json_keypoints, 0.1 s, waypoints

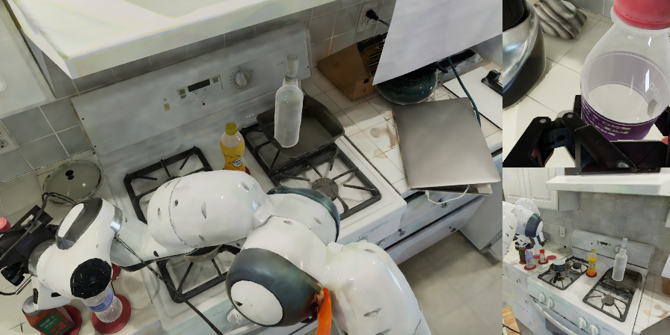R 474 699 157, 55 64 -53, 76 -65 1, 64. Camera -4 260 959, 60 -11 -79, -18 -98 0
{"arm": {"points": [407.4, 621.8, 220.4, 441.5, 726.5, 156.8, 505.7, 671.9, 157.2]}}

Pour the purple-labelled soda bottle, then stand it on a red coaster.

{"arm": {"points": [407.9, 622.1, 219.6, 456.7, 714.2, 156.1, 490.6, 685.4, 155.9]}}
